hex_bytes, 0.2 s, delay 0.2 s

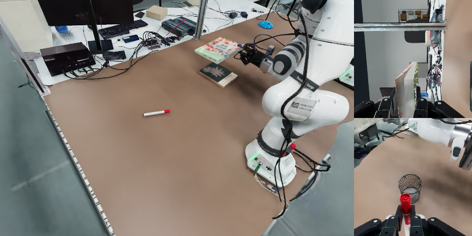R 793 536 1076, -24 71 -66, -94 0 34, 15. L 409 562 1039, -65 1 76, 1 100 -1, 29. Camera 773, 6 76 65, 100 -8 0

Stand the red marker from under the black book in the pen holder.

8FA801903800800800FF9800800800800800800FFF
